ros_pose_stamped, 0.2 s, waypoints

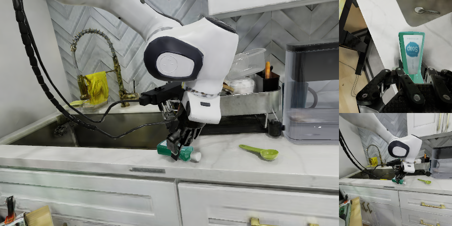R 487 -66 16, -11 41 -91, 97 25 -1, 37. Camera 191 -502 312, 51 80 -32, 81 -57 -13
pose: {position: {x: 0.4867, y: -0.0664, z: 0.0158}, orientation: {x: -0.599, y: -0.772, z: -0.129, w: 0.172}}
gripper: {position: 0.0369}

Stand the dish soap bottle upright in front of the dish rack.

pose: {position: {x: 0.4870, y: -0.0667, z: 0.0254}, orientation: {x: -0.596, y: -0.776, z: -0.126, w: 0.165}}
gripper: {position: 0.0000}
